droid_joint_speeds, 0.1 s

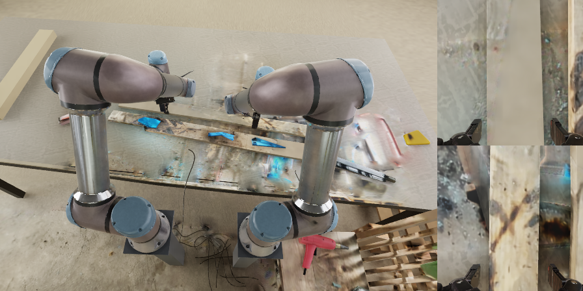R joints -78 -117 -114 -39 90 -67, 556 -222 20, 0 0 -100, -99 17 0, 88. L joints 80 -56 101 -135 -91 -90, 631 221 20, 0 0 -100, -99 17 0, 88. Camera -189 -41 976, 53 0 -85, 3 -100 2

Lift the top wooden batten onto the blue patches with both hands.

[0.00, -0.02, 0.00, 0.02, 0.00, 0.00, 0.00, 0.00, 0.01, 0.01, -0.02, 0.00, 0.00, 0.00]
